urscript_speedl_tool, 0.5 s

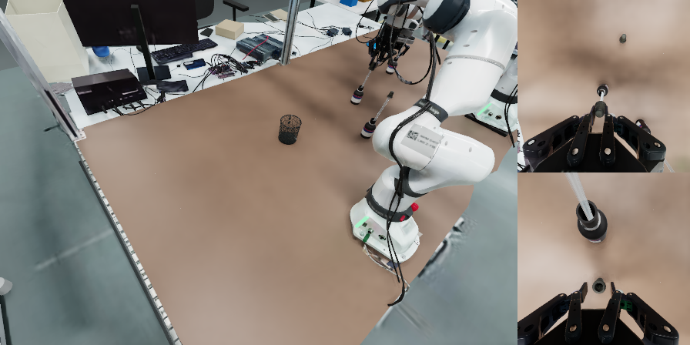R 915 716 1627, 0 100 0, -94 0 34, 51. L 576 537 1148, -7 100 3, 65 7 -76, 20. Camera 755, 6 76 65, 100 -8 0

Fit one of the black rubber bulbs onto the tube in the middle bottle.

speedl(in_tool([0.000, 0.000, 0.000, 0.00, 0.00, 0.00]), a=5) # right
rq_move(106) # right
speedl(in_tool([0.002, -0.001, 0.020, 0.00, 0.00, 0.00]), a=5) # left
rq_move(255) # left
